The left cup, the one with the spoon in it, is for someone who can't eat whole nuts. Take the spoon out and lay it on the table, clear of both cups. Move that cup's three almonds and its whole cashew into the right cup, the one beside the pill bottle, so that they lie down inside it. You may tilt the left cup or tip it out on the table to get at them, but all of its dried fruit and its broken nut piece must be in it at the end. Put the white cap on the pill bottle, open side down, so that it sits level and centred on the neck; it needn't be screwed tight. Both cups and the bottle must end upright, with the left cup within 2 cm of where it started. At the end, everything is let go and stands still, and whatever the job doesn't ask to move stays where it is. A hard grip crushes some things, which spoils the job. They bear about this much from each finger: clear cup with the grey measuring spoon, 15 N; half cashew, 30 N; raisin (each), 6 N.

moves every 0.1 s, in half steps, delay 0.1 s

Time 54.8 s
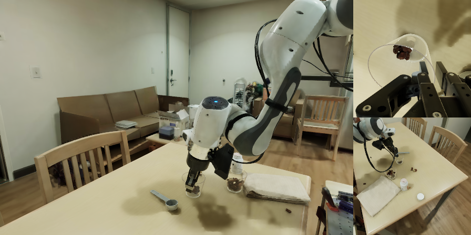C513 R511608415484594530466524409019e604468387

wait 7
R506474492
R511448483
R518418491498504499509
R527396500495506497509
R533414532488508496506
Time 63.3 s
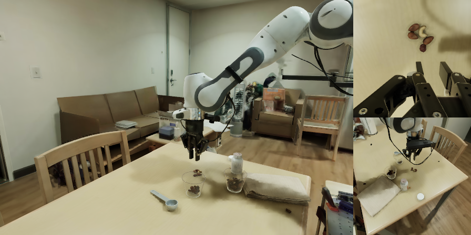C513 R518597456502600498571497429029e610473410

R501506503504494504500
R501506503505496503500
R501506503505496503500
R501506503505496503500
R501506503504498504500
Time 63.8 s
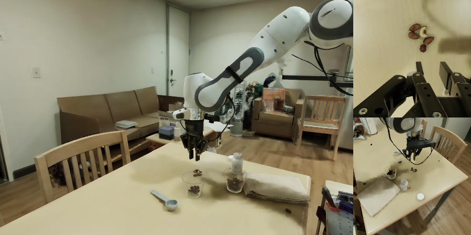C513 R518598456502600498572497431029e610473410

R501506503
R501506503
R501506503
R502506501
R502504501
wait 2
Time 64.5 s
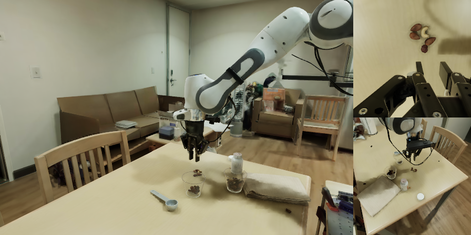C513 R518598456500600499572499431029e610473410

hold
hold
hold
R504498500
R504498500
R503496499
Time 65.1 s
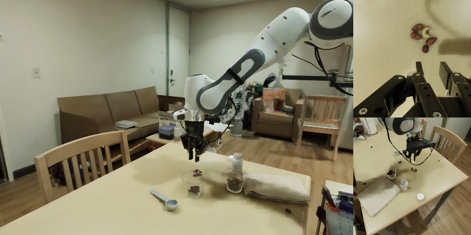C513 R518599456500600500573500431029e610473411

R503496499
R503496499
R501518498
R501540498
R500562500
R499574502
R497574505
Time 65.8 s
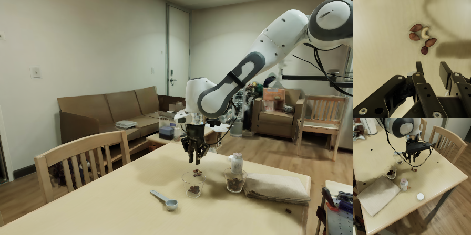C513 R519603455499600500574500432029e609474411

R495566506
R493554505
R493540505
R492532507
R492526507
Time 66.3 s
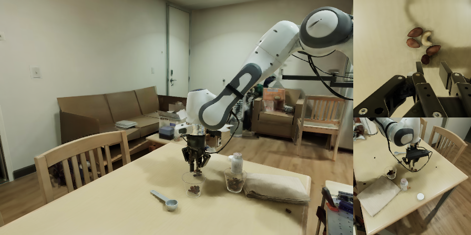C513 R519614455499600499574500432029e606478415

R490524506
R490524506
R490526506
R489526508
R489520508
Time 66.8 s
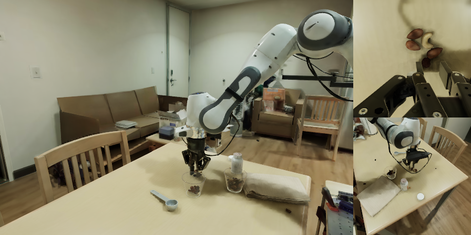C513 R519616455499600499574500432029e605480416

R489516508
R488510510
R488508510
R488508510
R488508510
R488508510
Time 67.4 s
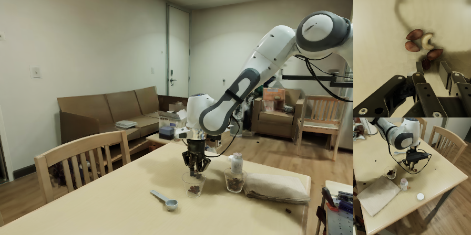C513 R520618455499600499574500432029e605480416

R489508508
R493508505
R496508503
R502508501
R503508499
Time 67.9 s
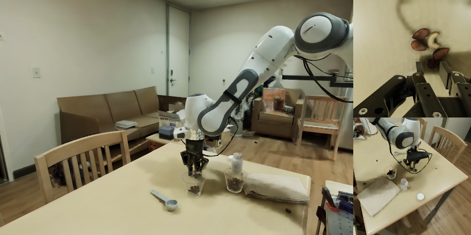C513 R518618456499600501573501431029e603481415

R504508500
R504508500
R504508500
R504508500
R505508498
R505508498
R505508498
R505508498497498496491
R505508498497498496491
R505508498497500496493
R508504497
R508504497
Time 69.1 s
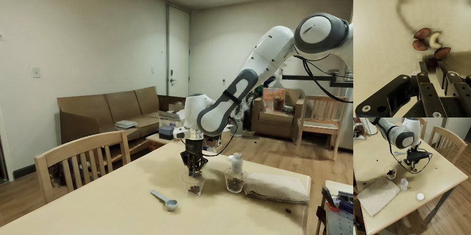C513 R517617456499600501573501431019e603481415

R508504497
R508504497
R508504497
R506504496
R506504496
R506504496498498499493
R506504496498498499493
R506504496498498499495
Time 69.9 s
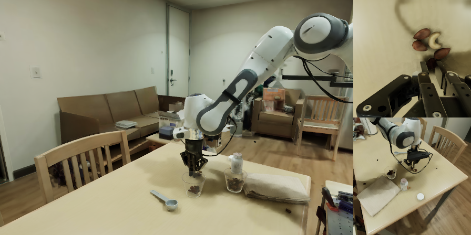C513 R518617456500600500573500431012e603482416

R506502496
R506502496
R506502496
R506502496
R506502496
R506502496
R506502496
R506490496
R507476495
R507450495
R507424495
R504392496
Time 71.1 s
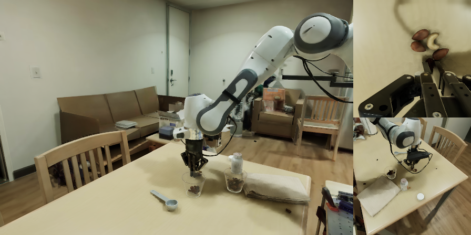C513 R518617456501600500573499431012e604481415

R502370496
R502374492
R503388490
R504420488
R506450488
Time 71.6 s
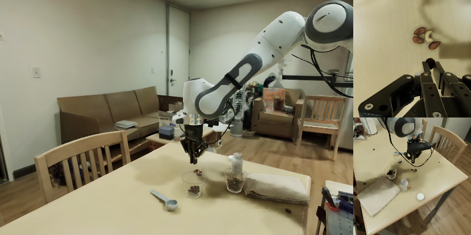C513 R518601457502600501573500432012e608475411

R506468488
R505476487
R505478487
R505478487
R505478487
R505478487
R505478487
R505478489
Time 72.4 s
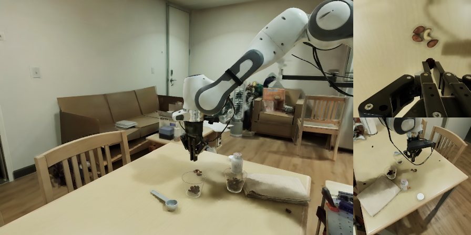C513 R518599457501600500573499432012e609473410

R506480492
R508484493
R505490494
R505494494
R504496496
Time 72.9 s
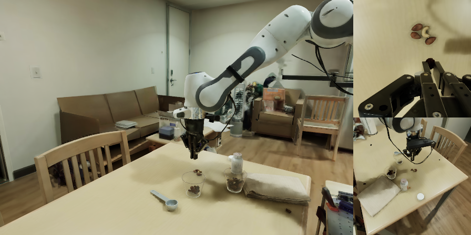C513 R518597456500600500573500432012e610472409

R504496497
R504496497
R504496497
R504496497
R502496496
R501496498
R501496498
R501496498
R501496498
R501496498
R498482477
R496468455500496500500
R494468428500490500500
R493474411503486499500
R496484402503484499500
